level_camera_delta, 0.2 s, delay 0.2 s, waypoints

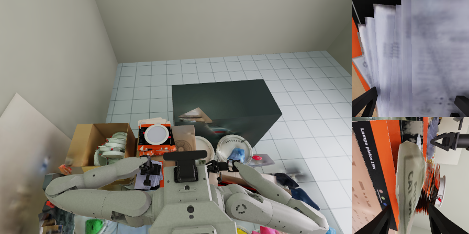R 188 1164 381, -95 29 7, -29 -96 2, 49. L -177 1165 342, 9 100 -1, -99 9 8, 84. Camera 1220, -1 82 57, 100 2 0

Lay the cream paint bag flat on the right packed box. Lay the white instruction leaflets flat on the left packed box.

R536497513500516500502 L498462499499501501501
